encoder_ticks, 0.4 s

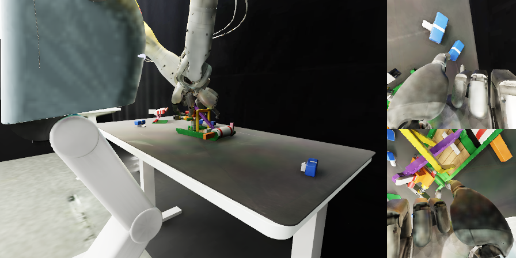R joints 119 -6 -66 102 -138 -23 -17, 400 2 92, 49 10 -87, 12 -99 -5, 22, tips -36 -80 201, -31 -106 199, -18 -75 101, 2 -78 93, 20 -85 82. L joints 96 -5 -57 54 -123 -8 -5, 625 75 63, 57 34 -74, 52 -86 0, 42, tips -50 75 198, -49 127 198, -21 77 100, 0 79 94, 18 86 83. Camera -139 -683 200, 63 75 -19, 77 -64 0
3406,1975,1299,3205,475,1784,1857,22,-36,-80,201,-31,-106,199,-18,-75,101,2,-78,93,20,-85,82,3142,1987,1402,2658,653,1960,1993,42,-50,75,198,-49,127,198,-21,77,100,0,79,94,18,86,83

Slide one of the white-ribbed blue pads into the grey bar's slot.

3406,1975,1299,3205,475,1784,1857,24,-36,-81,200,-31,-105,199,-18,-75,101,2,-78,94,20,-85,82,3107,1998,1401,2607,650,1945,2002,45,-50,75,197,-49,126,198,-21,77,100,0,79,94,18,86,83
